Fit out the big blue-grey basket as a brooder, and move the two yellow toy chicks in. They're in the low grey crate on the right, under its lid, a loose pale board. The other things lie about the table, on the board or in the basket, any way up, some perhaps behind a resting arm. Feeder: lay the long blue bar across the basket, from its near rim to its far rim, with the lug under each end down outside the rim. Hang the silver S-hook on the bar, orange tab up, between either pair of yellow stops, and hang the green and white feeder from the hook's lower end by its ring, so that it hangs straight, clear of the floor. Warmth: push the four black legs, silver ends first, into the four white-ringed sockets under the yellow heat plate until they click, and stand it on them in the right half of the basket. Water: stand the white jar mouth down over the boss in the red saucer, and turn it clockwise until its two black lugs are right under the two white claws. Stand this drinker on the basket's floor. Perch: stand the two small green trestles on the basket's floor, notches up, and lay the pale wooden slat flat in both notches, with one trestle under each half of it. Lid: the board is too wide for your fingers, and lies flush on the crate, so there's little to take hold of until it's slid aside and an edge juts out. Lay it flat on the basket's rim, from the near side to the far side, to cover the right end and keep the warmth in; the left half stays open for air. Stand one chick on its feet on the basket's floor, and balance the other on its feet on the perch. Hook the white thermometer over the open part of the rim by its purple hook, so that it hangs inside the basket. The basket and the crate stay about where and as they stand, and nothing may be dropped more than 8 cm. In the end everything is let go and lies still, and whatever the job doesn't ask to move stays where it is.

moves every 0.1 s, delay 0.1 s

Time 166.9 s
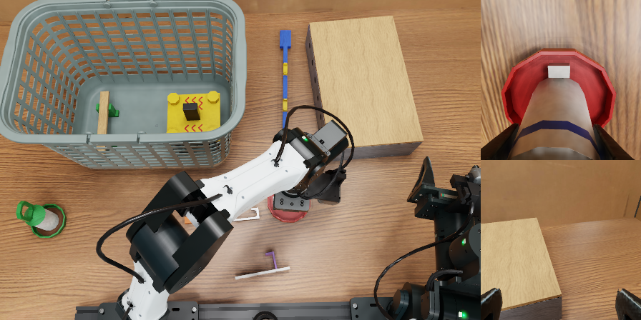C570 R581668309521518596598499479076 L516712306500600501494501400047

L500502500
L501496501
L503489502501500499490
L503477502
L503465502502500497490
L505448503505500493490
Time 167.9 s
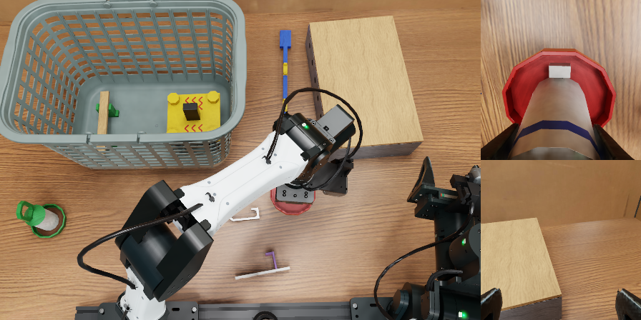C570 R581668309521518596598499479076 L517692308507600507493507400047

L496410503513497482490
L491413500512496482490
L488413499512495481490
L483413499512493481490
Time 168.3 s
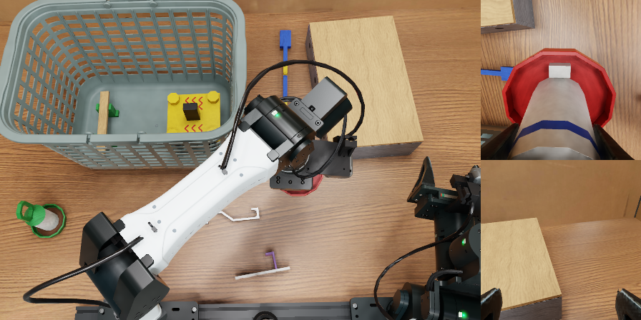C570 R581668309521518596598499479076 L515668310520596519498520402047

L479414498512491480490
L474417498512488480490
L469420499511486480490
L462426505510481481490
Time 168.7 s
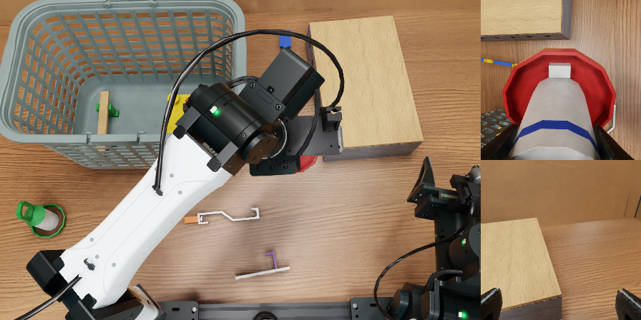C570 R581668309521518596598499479076 L508645313532589533512531406047

L457432509509477482490
L452448518505471484490
L449460525502468486490
L445474530499465488490
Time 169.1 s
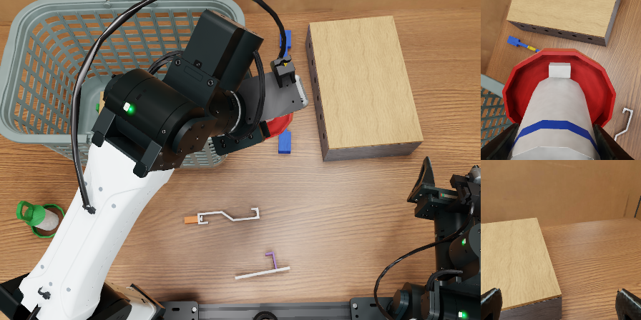C570 R581668309521518596598499479076 L495631320533582547537535414047

L445484534498463489490
L444498534495463491490
L442503532494463491490
L438505527494463492490
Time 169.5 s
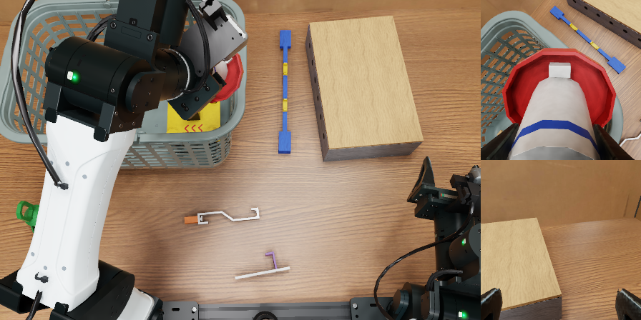C570 R581668309521518596598499479076 L477628333520582554569528433047

L437505524495463493490
L435504517497464494490
L434504513498464495490
L431504504499465497490
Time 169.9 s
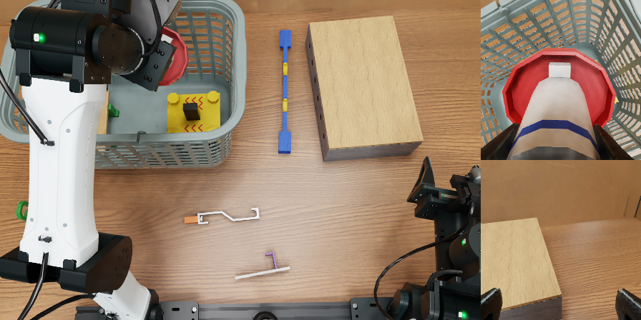C570 R581668309521518596598499479076 L456633343503586552590520462047

L430505499499465498490
L430501492501466500490
L431501488502467501490
L439514489499471501490
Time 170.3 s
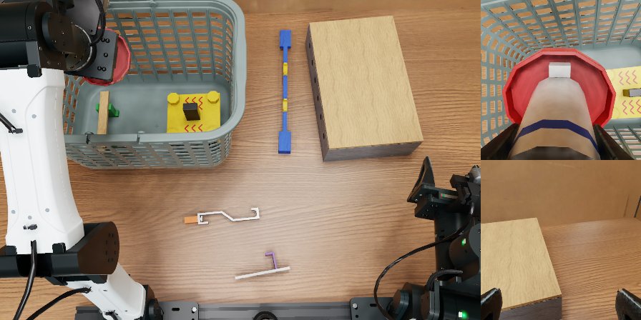C570 R581668309521518596598499479076 L432635344486586549598519495047

L446526491496474501490
L466542496492482498490
L482554502490488496490
L500564506487495494490
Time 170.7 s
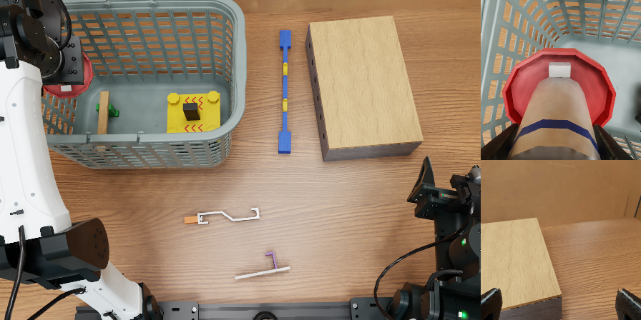C570 R581668309521518596598499479076 L416646345475589539597520516047

L511568506486499492490
L520566504486502491490
L527563501487504490490
L535561499488507490490
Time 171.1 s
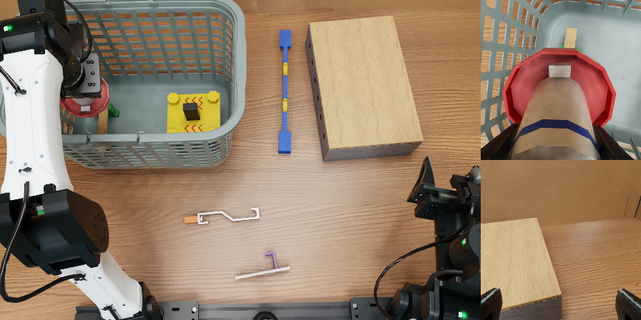C570 R581668309521518596598499479076 L416669348480595523597517514047

L540561496487508489490
L541561491487508489490
L540560488486508489490
L536554485488507490490
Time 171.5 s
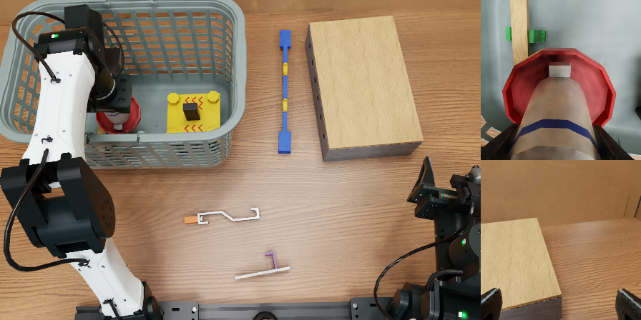C570 R581668309521518596598499479076 L428692347491599508600509504047

L531549485490506491490
L522538488494504493490
L515530491497502495490
L510519493499501497490
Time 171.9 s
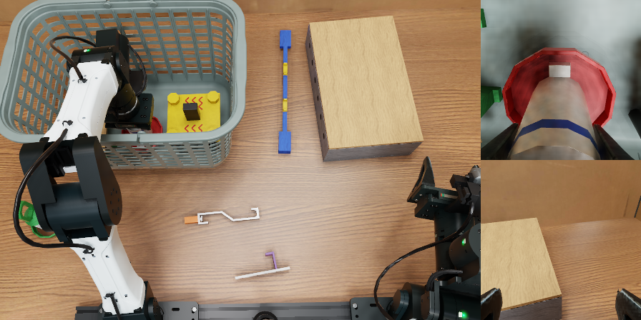C570 R581668309521518596598499479076 L433706345496600501600504499047

L508512493
L507506493
L508503493
L508502493
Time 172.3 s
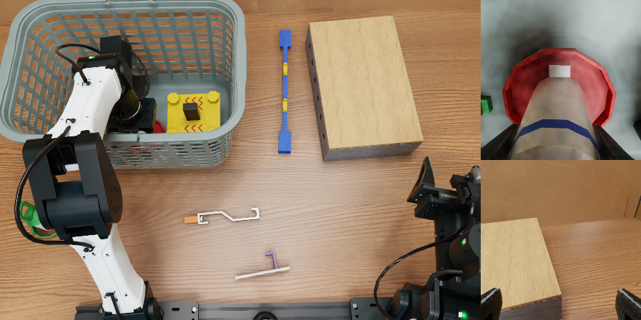C570 R581668309521518596598499479076 L433710345497600501600503499047

L507502493
L507502494
L508502494
L507500495
L505498497
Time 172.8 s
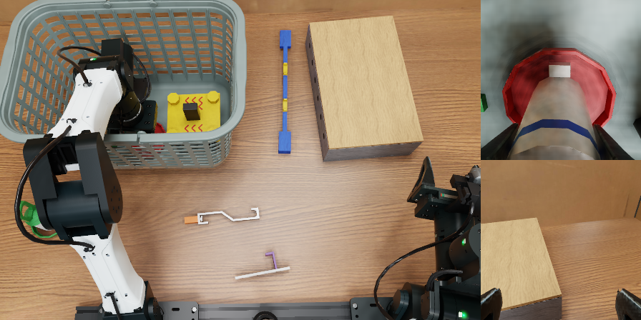C570 R581668309521518596598499479076 L434711344498600500600502499047

L503497499
L502497499
L502497499
L502497499
L502497500
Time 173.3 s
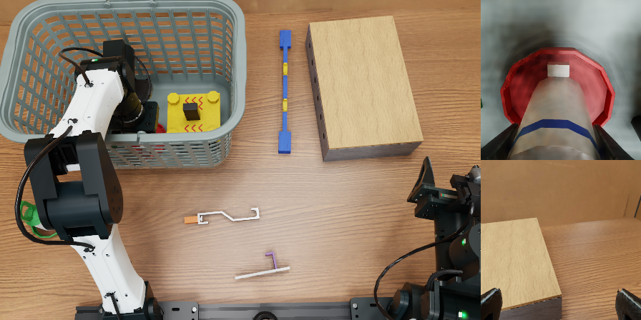C570 R581668309521518596598499479076 L435711344498600500600502499047

L501497500
L500497501
L500497501
L499497501
L499497501
L499497501
L499497501
L499497501
L499498501
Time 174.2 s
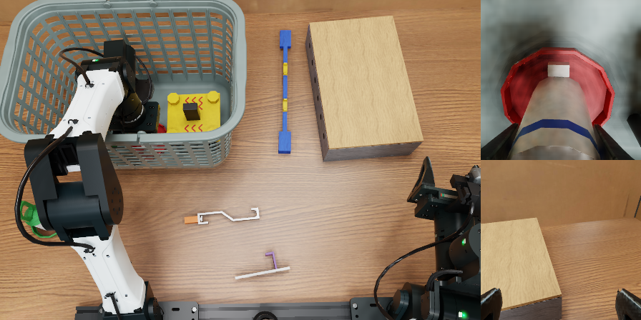C570 R581668309521518596598499479076 L435711343499600500600501498047

L499499501
L499499501
hold
L499499501500500500514
L499499501500500500514
L499499502501500500513
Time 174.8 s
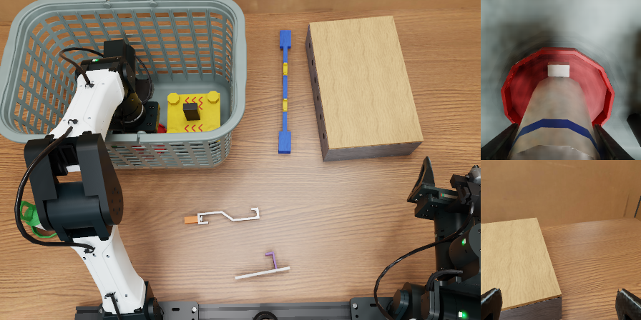C570 R581668309521518596598499479076 L435711343499600500600501498053

L499499502
hold
hold
R495497505497499501464 L499489503501500500500
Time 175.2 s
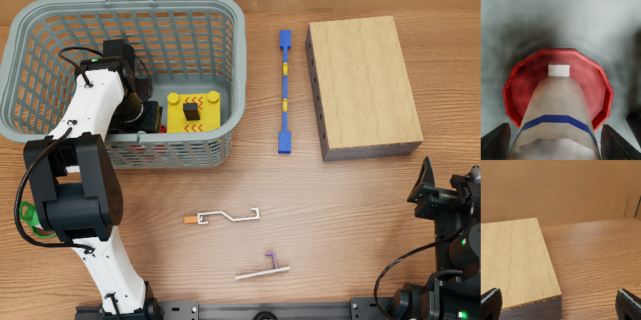C570 R581668309521518596598499479076 L435710344499600500600501498059

R491493509493497503464 L499478505503500501500
R482494521484494505482 L497462508506499501500
R476497529477493508500 L495452509508498501500
R467506539472493507500 L491442511513497502500
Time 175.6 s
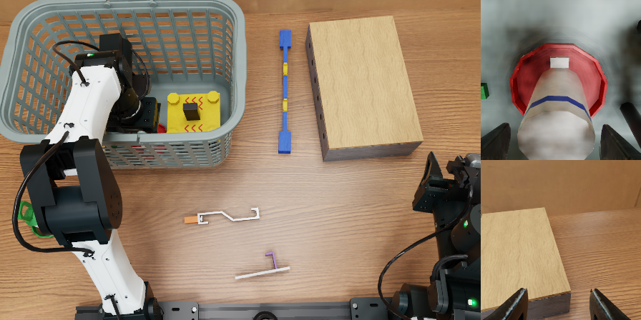C570 R575667314512536592599500487041 L435701344499600502600501498059

R463511543471494506500 L486437513517496503500
R459518544472495503500 L484435509521494504500
R457523542474496500500 L480435506524493505500
R454529537476496497500 L477435501528491505500
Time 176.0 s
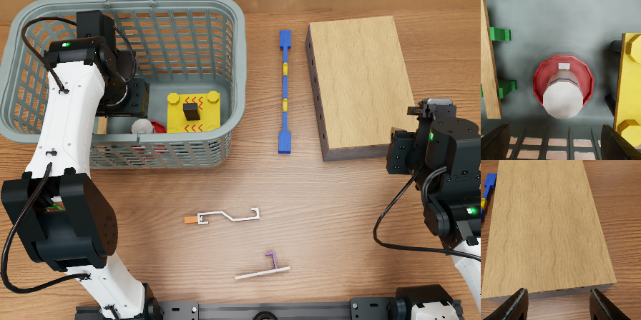C570 R563674327503566575600500496041 L434682346497598521600503500059

R453531534478497495500 L476438493529490505500
R455536527481498494500 L474446480530489505500
R457540523483498493500 L472452473532488506500
R466541514487499493500 L471463462533486506500
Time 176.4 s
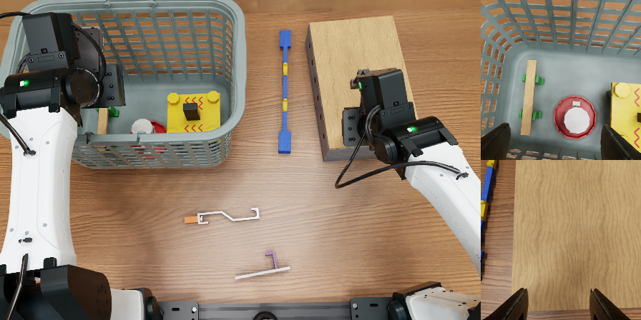C570 R547687338502585553600494505041 L428657345490580559599506510059

R474540509490500494500 L471471456534485506500
R488531502495501496500 L473485448533484506500
R496522500498502497500 L474495444533483506500
R499511499 L476509440530483505500
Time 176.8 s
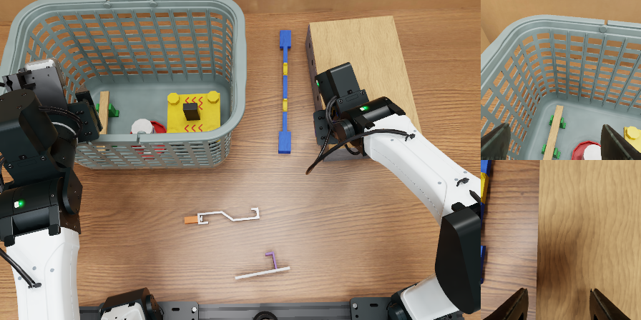C570 R540699341506590543599490508041 L421641330475540588597505525059

R500510495 L478519438527483504500
R500511494 L483538446518485501500
R499510494 L488549454511488499500
R499510493 L493564472499493495500
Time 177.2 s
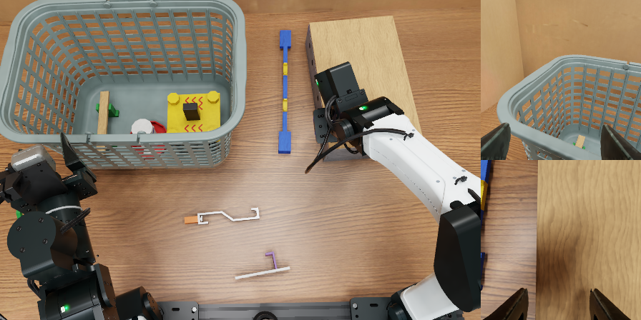C570 R540699342506590544599489507041 L416643308459505591591500541059

R499510493 L497568484492497493500
R500510494 L501559495489500492500
R501509495 L503547500489502493500
R501506496 L501528503493502495500
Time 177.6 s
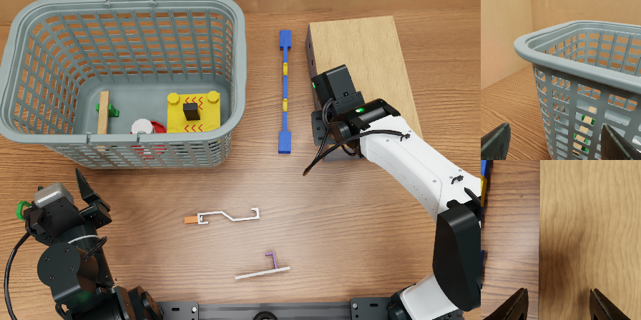C570 R539701341507590543599489507041 L416661302455512589589498545059

R501502498 L500519503495501497500
L499515503496501497500
L498514502497500498500
L498514502497500498500
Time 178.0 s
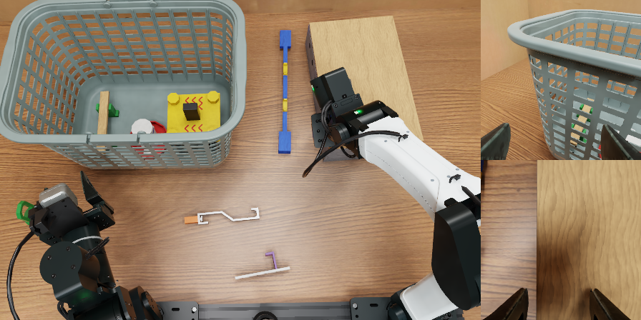C570 R540702340508590542599488507041 L416664302457514589590498544059

L498514502497499498500
L498509502497499498500
L498505501
L498504501
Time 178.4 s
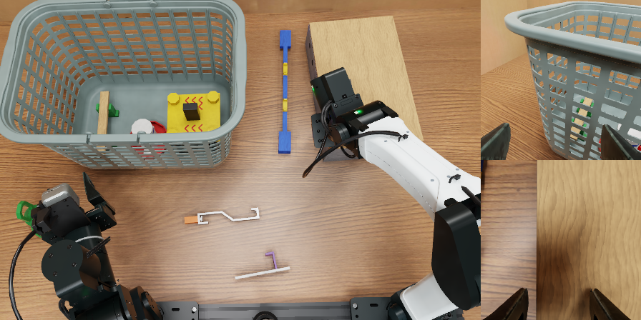C570 R540702340508590542599488507041 L416667302457517589590498544059

hold
hold
hold
hold
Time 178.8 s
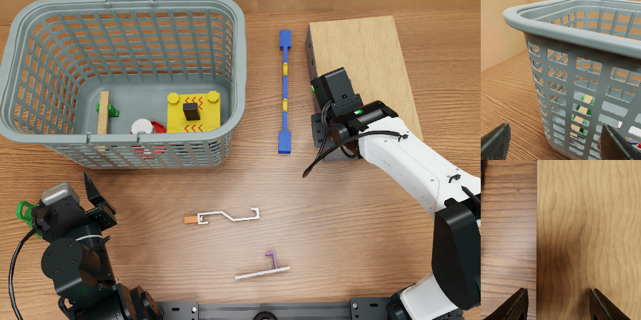C570 R540702340508590542599488507041 L416667302457518589590497544059

R499489501501500501500
R498480502502500501500
R499484500
R498487501503500502500
R497492503503500502500
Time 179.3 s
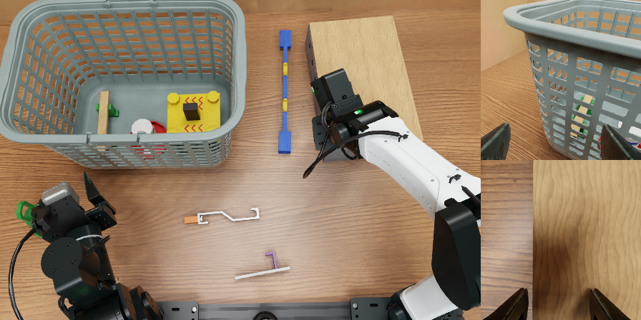C570 R540702339509591540599487507041 L416667302457518589590497544059

R497498503503500501500
R498499502
hold
R499498499
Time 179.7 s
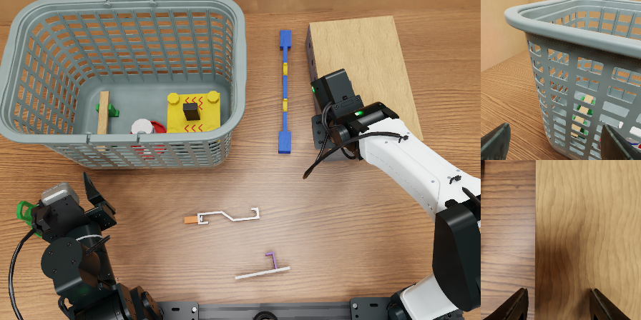C570 R540702339508591542599488507041 L416667302457518588590497544059

R498497500
R499497500
R499497500
R500497500
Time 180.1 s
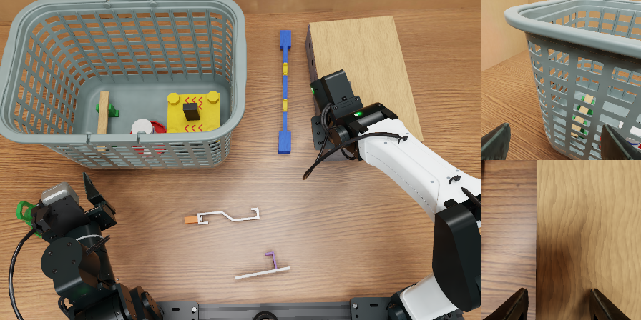C570 R540702339508591542599488507041 L416667302457518588590497544059

R499497500
R500497500
R500497501
R500497501
R500498501
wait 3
R500502500
R500505500
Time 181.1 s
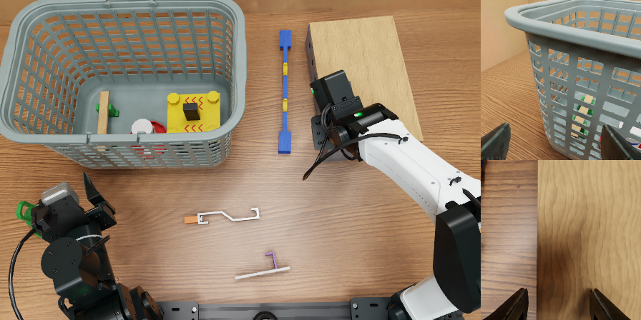C570 R540702339508590543599488507041 L416667302457518588590497544060

R501505499
R501507498
R501508499
R501511499
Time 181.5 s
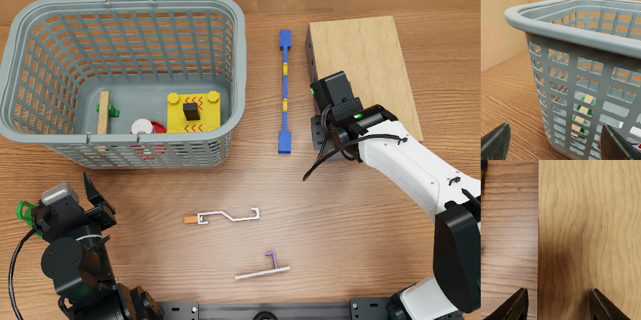C570 R539702340508590544599488507041 L416667302457518588590497544060

R501513498
R501513496
R500500500500500500500
hold
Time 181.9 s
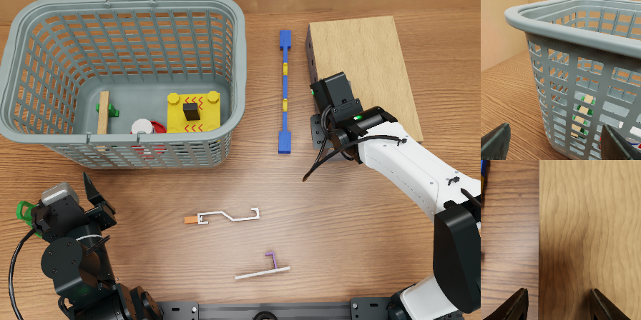C570 R539703341508589546599488506041 L416667302457518588590497544060

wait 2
R503501499
R506502499
R512504498
R516506496
R521506496
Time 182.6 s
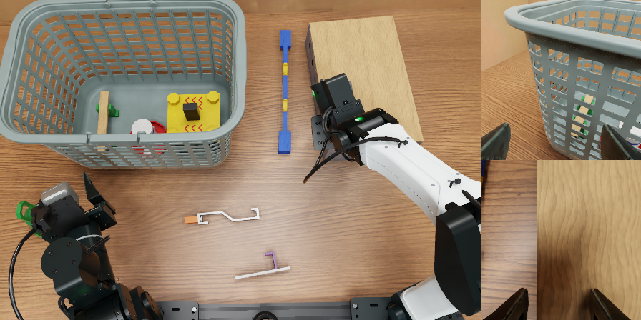C570 R540702340508588546599489506041 L416667302457518588590497544060

R523507495
R519509496
R519509496498499498500
R518509495498498498500
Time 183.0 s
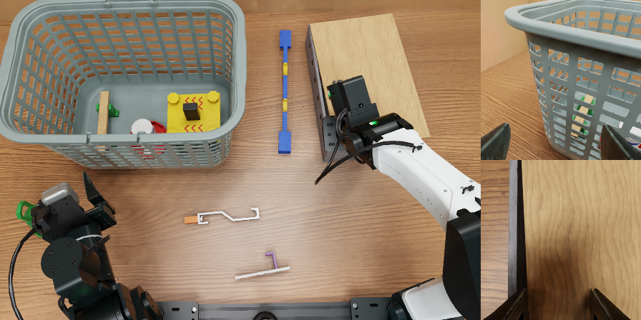C570 R545702340506588547599490505041 L416667302457518588590497544060

R520509494497499498500
R518509494497499498500
R516509495497499498500
R516509495497499498500
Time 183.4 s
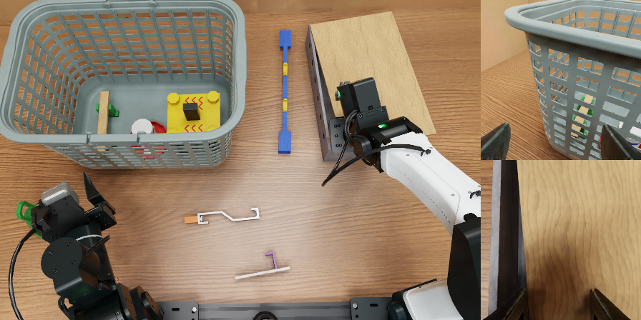C570 R548702339506587548599490506041 L416667302457518588590497544060

R517508495496500498500
R517508495496500498500
R514508495497500498500
R511508494497499498500
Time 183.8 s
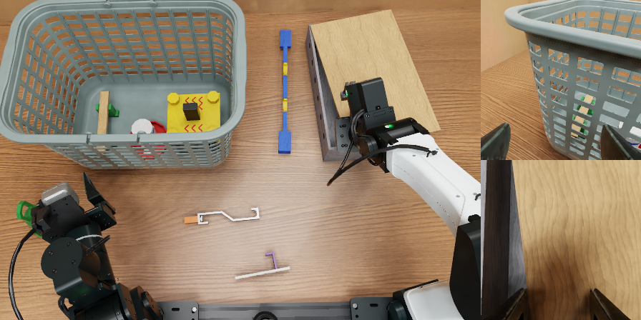C570 R551702339506587548599490506041 L416667302457518588590497544060

R509508495497499499500
R508508496497499499500
R508508496497500499500
R500500500500500500500
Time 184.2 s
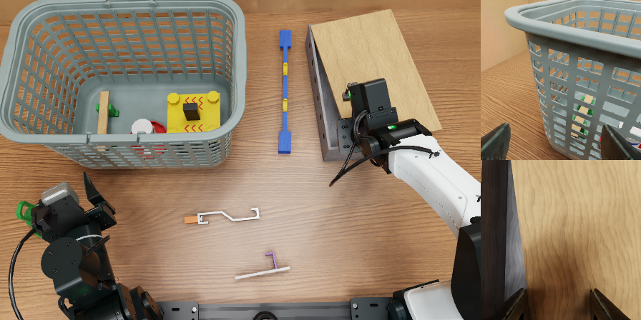C570 R552702339506587548599490506041 L416667302457518588590497544060

R500500500
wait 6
R498492502
R495484504501500500500
R499473502503503503495
R504464503505507506495
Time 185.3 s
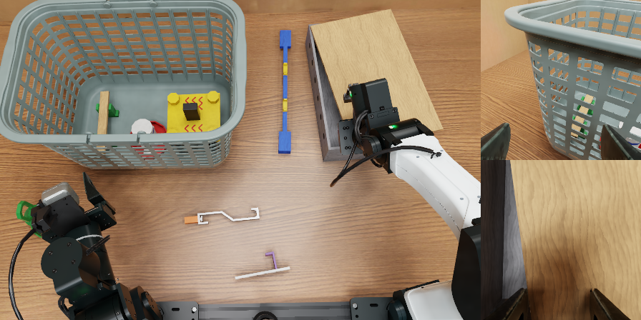C570 R552702337507589546599489506040 L416667302457518588590497544060

R517466496507514513500
R529473491508520519500
R536489480506525526500
R535505473503526531500
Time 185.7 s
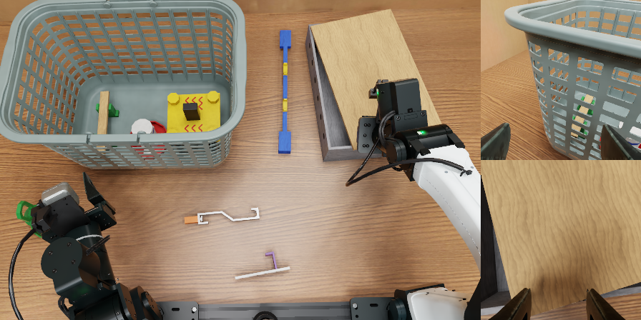C570 R561694334506586550599499490037 L416667302457518588590497544060

R526512478503524537500
R518511484505522541500
R511511490505520544500
R507511493505518546500
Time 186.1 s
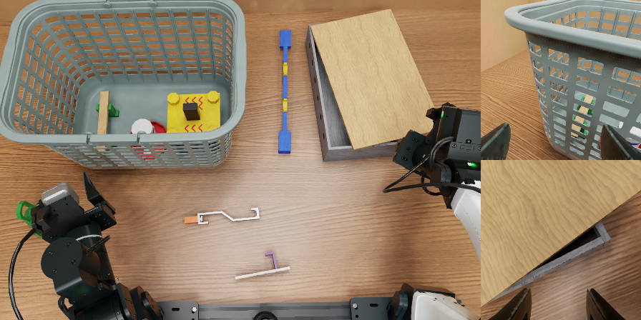C570 R577699326494583555584535457037 L416667302457518588590497544060

R506508498507516547500
R506508500508514548500
R509507503510511549500
R512503507514508549500
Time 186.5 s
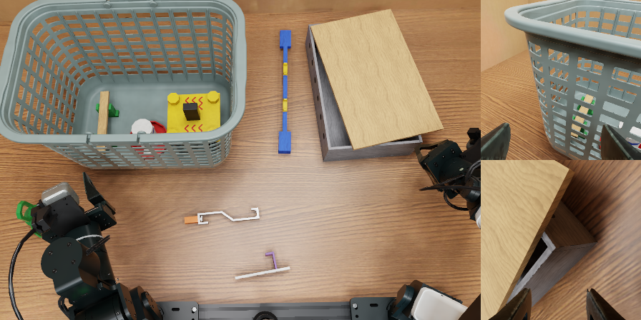C570 R585702325478572566555564447037 L416667302457518588590497544060

R520495513521501545500
R525489516527496541500
R522488514530489534500
R518487512531484528500
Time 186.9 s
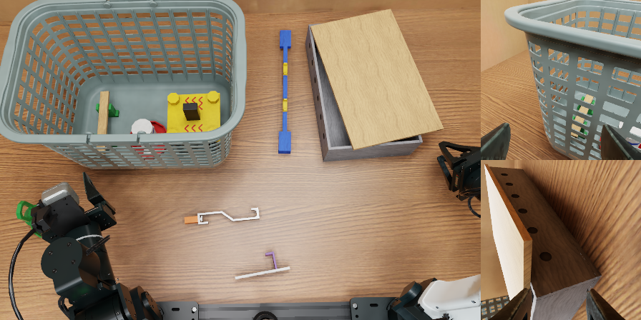C570 R599705330462540583519592465037 L416667302457518588590497544060

R505487510526483520500
R495490506519484515500
R488491503510487512500
R487494502504491511500
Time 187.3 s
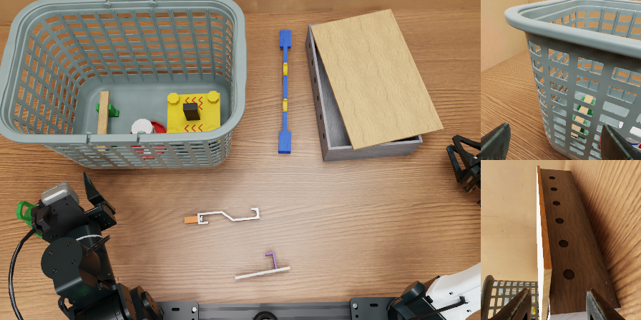C570 R602703333450515585512599490037 L416667302457518588590497544060

R490496502501493509500
R490501499498494509500
R489505499497495508500
R491504499499495505500
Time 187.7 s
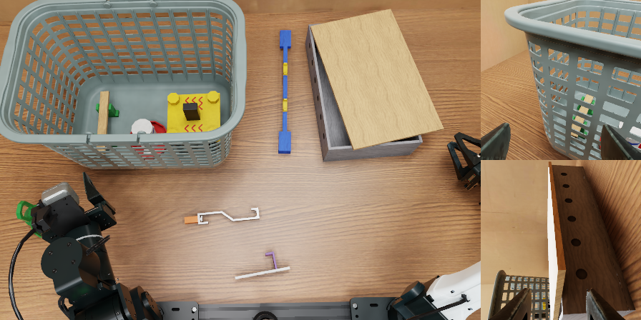C570 R602701333449511585509599492037 L416667302457518588590497544060

R491504499499495505500
R491504499499495505500
R493503500500496503500
R496501500500497502500
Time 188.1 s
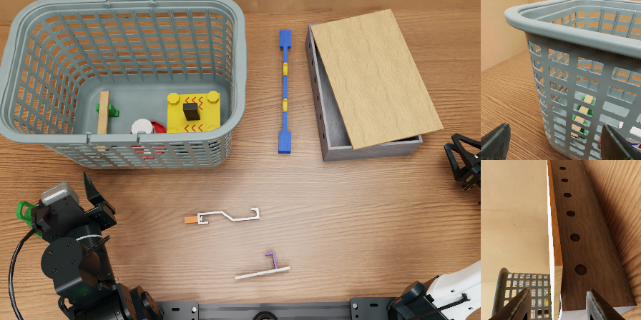C570 R601702333446511584506599491037 L416667302457518588590497544060

hold
R501498501
R502498502
R502498503
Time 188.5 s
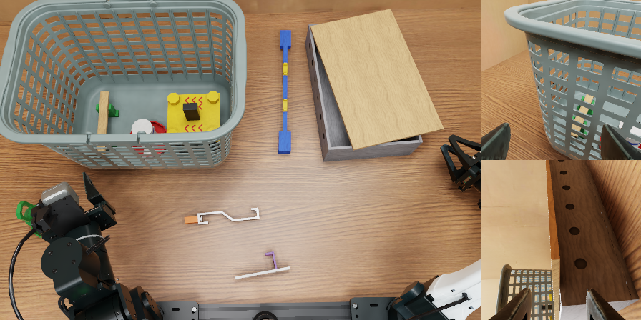C570 R599702332444510583503600491037 L416667302457518588590497544060

R502498503
R502499502
R502499501
hold
